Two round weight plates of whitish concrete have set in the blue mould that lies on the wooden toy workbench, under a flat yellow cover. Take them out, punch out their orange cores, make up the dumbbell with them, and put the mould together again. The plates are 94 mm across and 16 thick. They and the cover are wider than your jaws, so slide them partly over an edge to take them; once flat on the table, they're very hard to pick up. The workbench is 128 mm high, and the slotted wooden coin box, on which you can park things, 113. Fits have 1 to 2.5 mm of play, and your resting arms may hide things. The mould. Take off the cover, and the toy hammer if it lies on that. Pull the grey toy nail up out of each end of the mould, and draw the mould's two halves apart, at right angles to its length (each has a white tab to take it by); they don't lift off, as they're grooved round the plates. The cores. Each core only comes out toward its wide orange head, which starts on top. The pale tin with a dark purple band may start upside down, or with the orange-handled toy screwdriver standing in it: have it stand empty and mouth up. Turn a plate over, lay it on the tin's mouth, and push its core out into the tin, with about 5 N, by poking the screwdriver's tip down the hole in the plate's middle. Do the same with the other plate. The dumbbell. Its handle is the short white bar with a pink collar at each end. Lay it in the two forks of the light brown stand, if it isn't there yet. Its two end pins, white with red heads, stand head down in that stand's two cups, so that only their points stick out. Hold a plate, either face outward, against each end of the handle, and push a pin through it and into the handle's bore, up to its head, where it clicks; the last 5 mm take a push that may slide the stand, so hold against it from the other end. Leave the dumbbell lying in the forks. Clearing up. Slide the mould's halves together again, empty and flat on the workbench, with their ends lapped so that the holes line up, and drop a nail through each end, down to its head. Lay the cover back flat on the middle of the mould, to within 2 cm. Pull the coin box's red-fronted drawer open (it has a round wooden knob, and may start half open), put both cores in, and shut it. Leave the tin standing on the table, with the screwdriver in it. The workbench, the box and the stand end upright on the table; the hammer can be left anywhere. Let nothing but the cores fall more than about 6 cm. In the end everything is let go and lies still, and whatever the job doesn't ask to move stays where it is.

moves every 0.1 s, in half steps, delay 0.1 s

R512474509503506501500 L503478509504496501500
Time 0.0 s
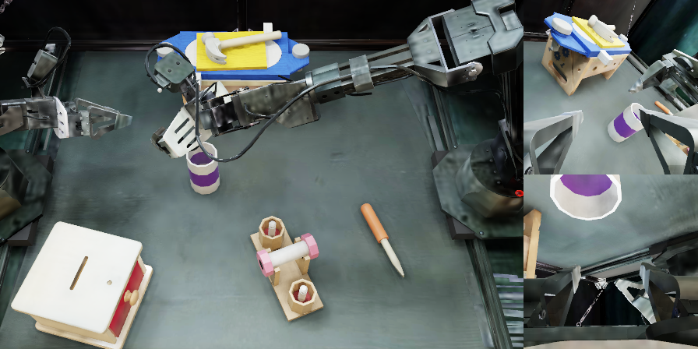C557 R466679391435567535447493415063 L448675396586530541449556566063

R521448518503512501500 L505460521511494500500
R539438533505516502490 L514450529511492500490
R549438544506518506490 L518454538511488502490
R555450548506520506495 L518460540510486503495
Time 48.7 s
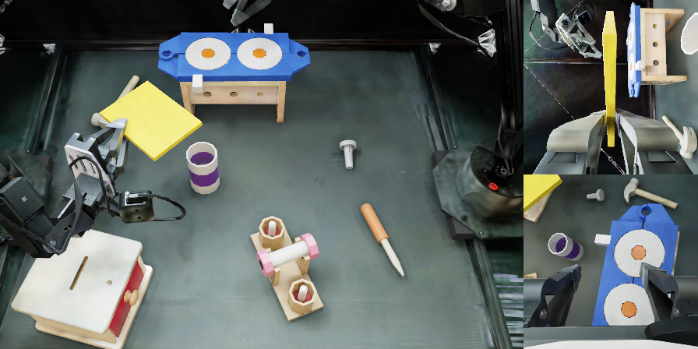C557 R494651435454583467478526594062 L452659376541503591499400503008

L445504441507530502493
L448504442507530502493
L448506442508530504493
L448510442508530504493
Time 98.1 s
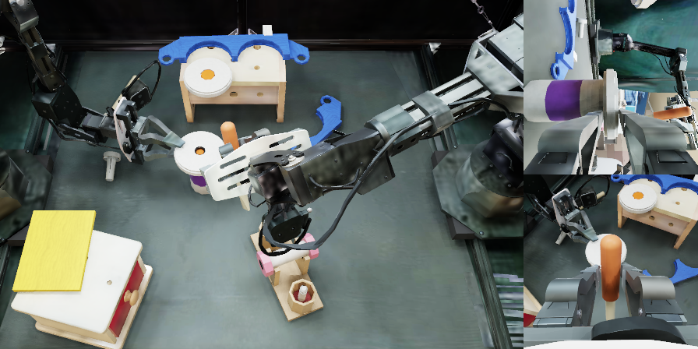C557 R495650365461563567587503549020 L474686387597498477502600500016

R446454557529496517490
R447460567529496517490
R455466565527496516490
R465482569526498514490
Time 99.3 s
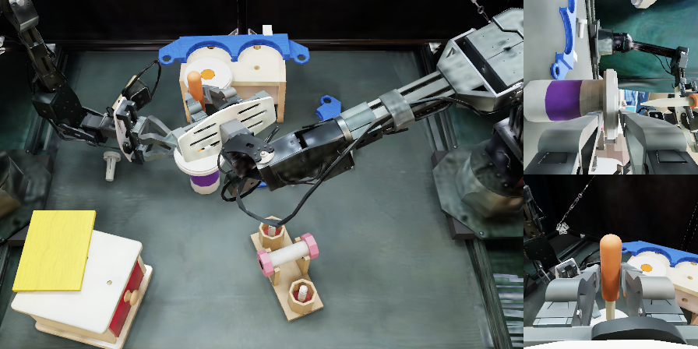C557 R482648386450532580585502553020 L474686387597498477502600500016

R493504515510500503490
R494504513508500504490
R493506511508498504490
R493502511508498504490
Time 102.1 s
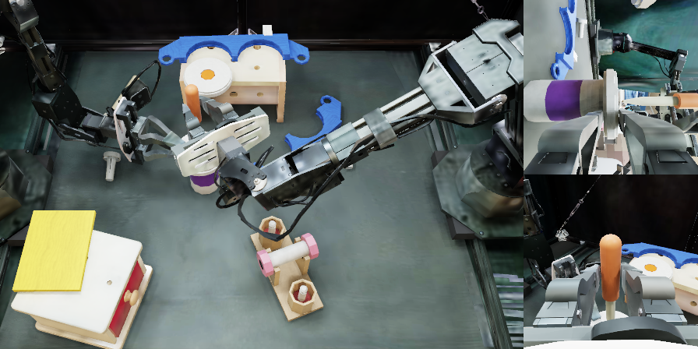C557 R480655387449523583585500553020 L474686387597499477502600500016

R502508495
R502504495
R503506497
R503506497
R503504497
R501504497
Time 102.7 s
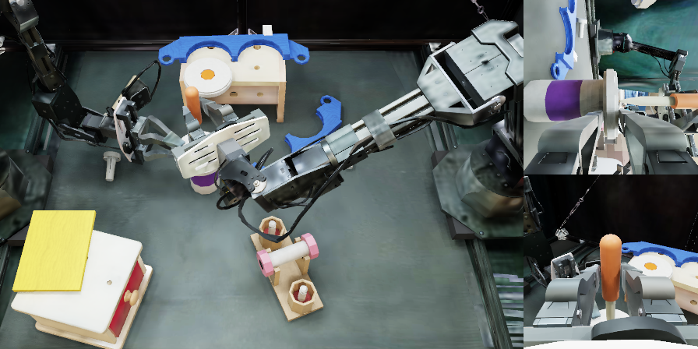C557 R480656386449523583585499553020 L474686387597499477502600500016

hold
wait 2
R503504501
R503506501
R502508499
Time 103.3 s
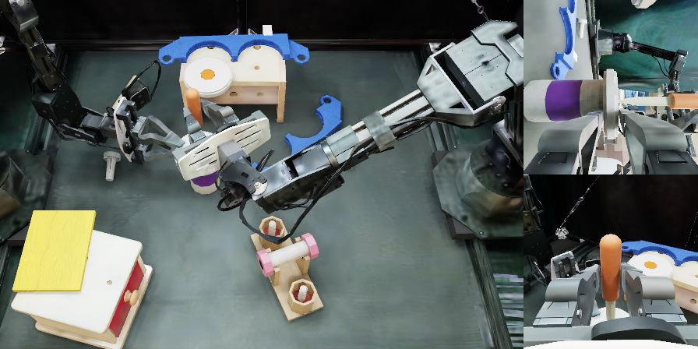C557 R481657386449523583585499553020 L474686387597499477502600500016

R502506499
R502510499
R503512501
R503516503
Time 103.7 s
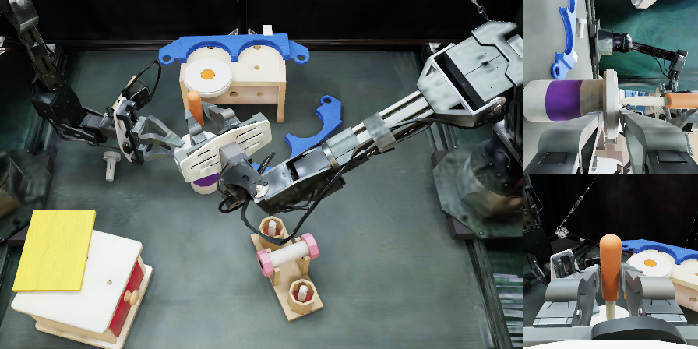C557 R481658386448523583585500553020 L474686387597499477502600500016

R503518503
R503520503
R503526503
R501530504
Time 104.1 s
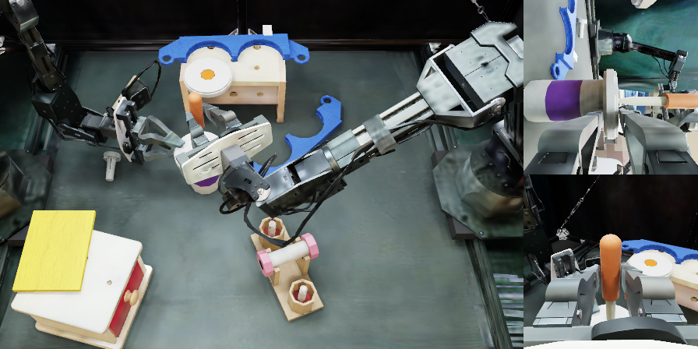C557 R481658386448521583584500554020 L474686387597499477502600500016

R501530504
R502530506
R499522504
R499520504
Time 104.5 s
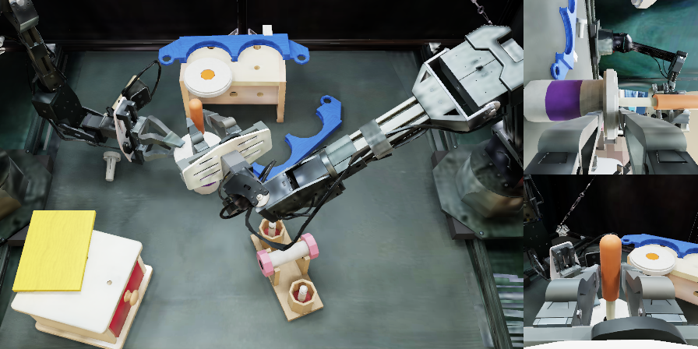C557 R481662385448522582584500554020 L474686387597499477502600500016

R500512506
R501506504
R502504506
R500506506
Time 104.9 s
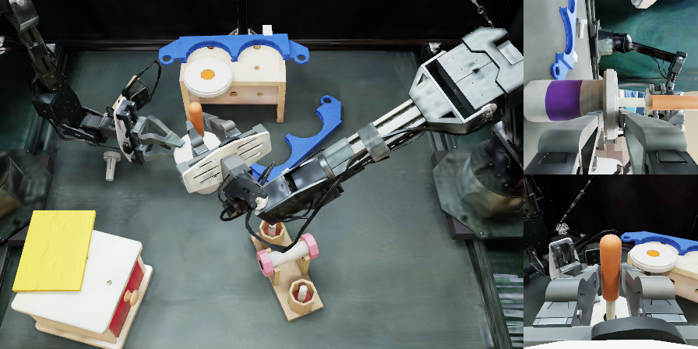C557 R481664385448523582584499554020 L474686387597499477502600500016

R499504504
R502504506
R502502506
R501502504
R501500504
R501500504
R501500504
R501500504
R501500504
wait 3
R501476502
R501452502
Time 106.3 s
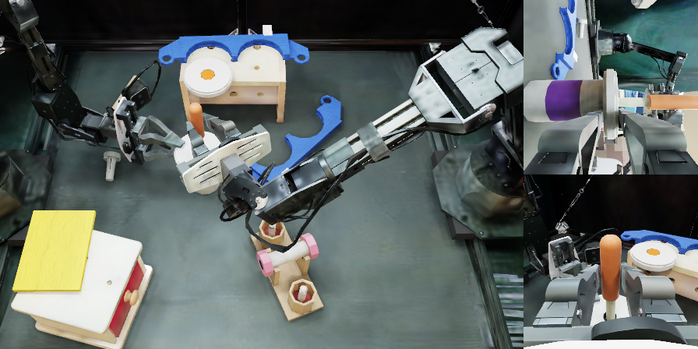C557 R481664385448523582584499554020 L474686387597499477501600500016

R499428503
R496408501
R496402495495498504490
R495396485491496503490
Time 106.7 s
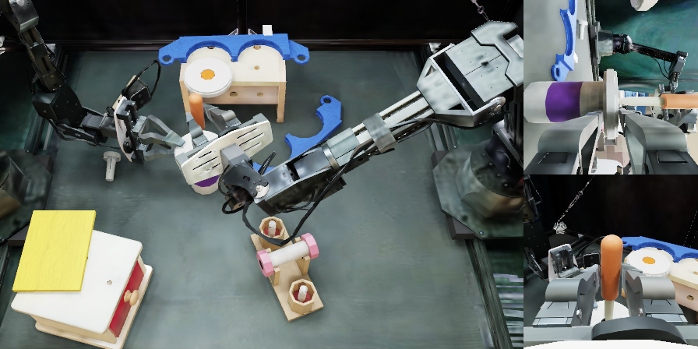C557 R482656386449526582584495553020 L474686387597499478501600500016

R496410457480496498490
R494432428473494495490
R493450420473492497490
R494482417471490495490
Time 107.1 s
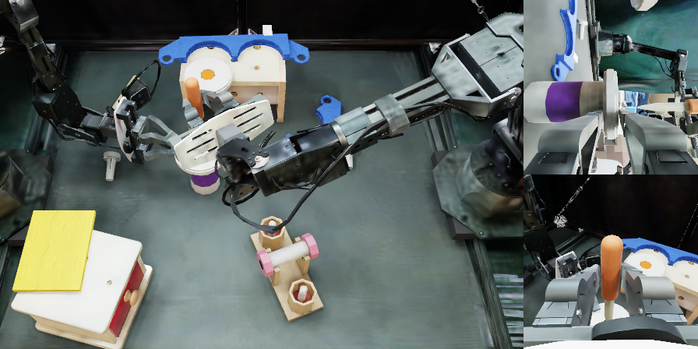C557 R482647380452539578584496554020 L474686387597499478501600500016

R496512421468490492490
R496518434473490495490
R494536441472490493490
R491552444469490490490
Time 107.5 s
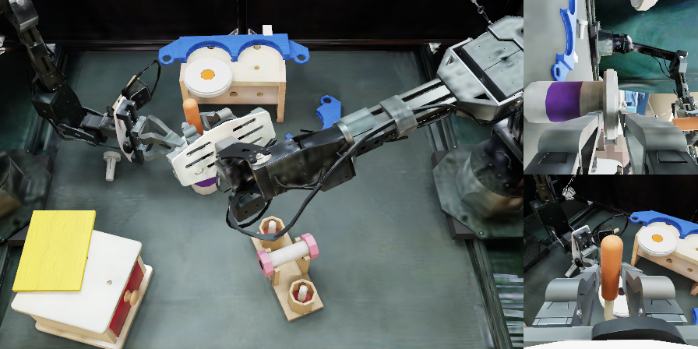C557 R482653372453555569582500557020 L474686387597499478501600500016

R491550450473490490490
R491552456474490492490
R491562461469490490490
R493556468473492490490
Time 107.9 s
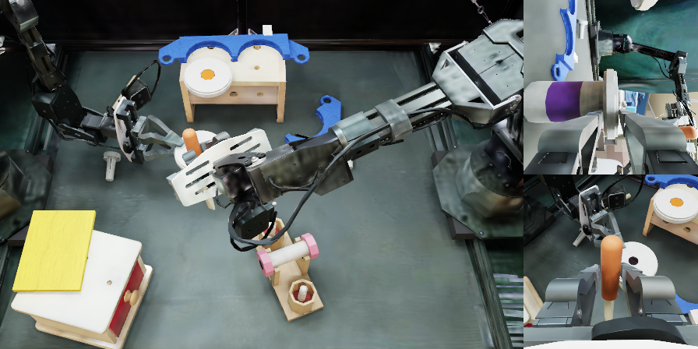C557 R482664365455570556580503560020 L474686387597499478501600500016

R494534477464528519490
R496512482453564546490
R494500483447584561490
R492494484446586563490
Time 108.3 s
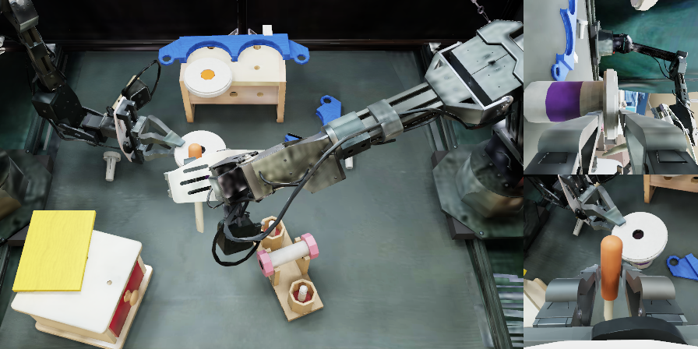C557 R482669364458575551590533527020 L474686387597499478501600500016

R490490484445588566490
R488486485445588568490
R487484488445590568490
R487484488445590568490
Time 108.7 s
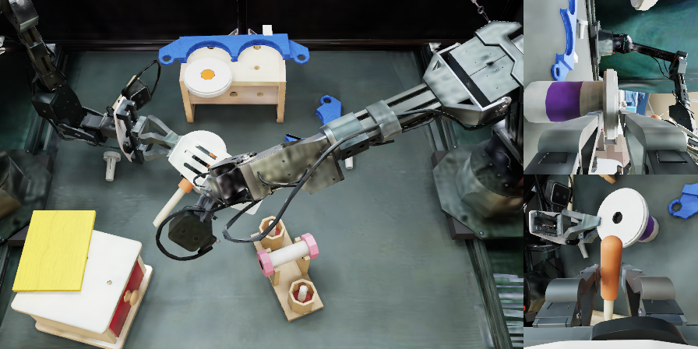C557 R483670364458575551566564460020 L474686387597499478501600500016

R487484488447590565490
R489484487445588566490
R489486487445590568490
R489486487445590568490
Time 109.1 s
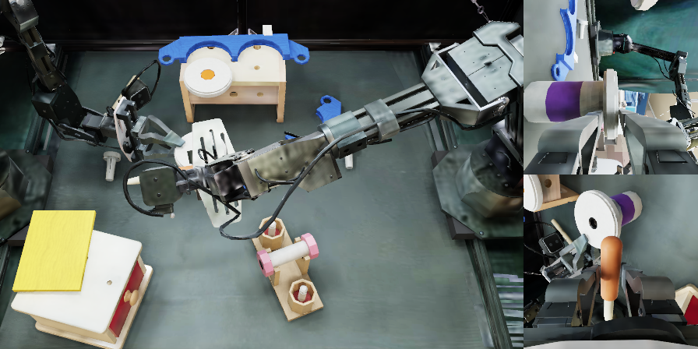C557 R483670364458575551502556417020 L474686387597499478501600500016

R489512481456554537490
R489542470463516509490
R491546469471498497490
R493558468472494493490
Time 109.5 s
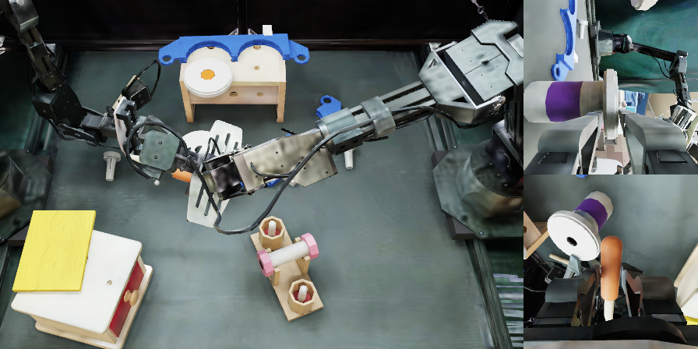C557 R482676362461582542475535409020 L474686387597499478501600500016

R494566466471494489490
R494560470473494490490
R494562470473494488490
R493566467469494490490
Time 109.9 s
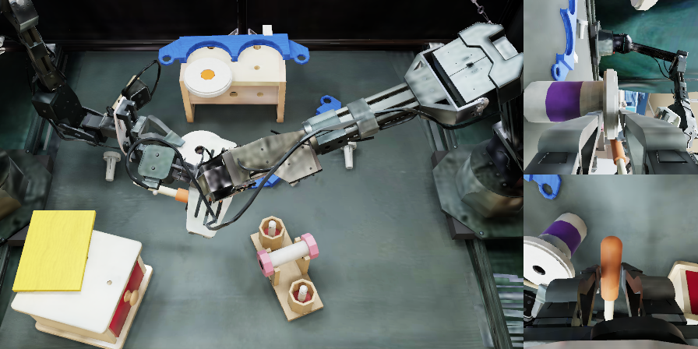C557 R483688358468591527481522404020 L474686387597499478501600500016

R494558470473494490490
R491552474474496492490
R493550473475496494490
R489542474477496495490
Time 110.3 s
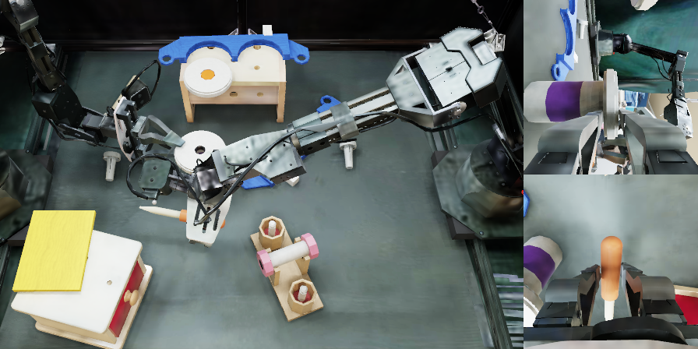C557 R483701356476596512485508401020 L474686387597499478501600500016

R488532479480496497490
R486514479487496500490
R481506483494498506490
R481504483496498508490
